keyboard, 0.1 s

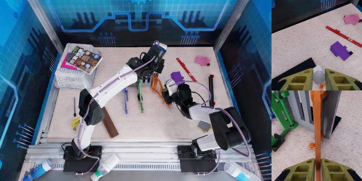R 159 873 487, -50 50 71, 82 0 57, 6. L 107 684 561, 36 61 71, 89 2 -46, 13. Camera 970, -1 87 49, 100 1 0

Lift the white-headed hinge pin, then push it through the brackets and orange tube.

R> x6 L> a1 r1 s1 x13
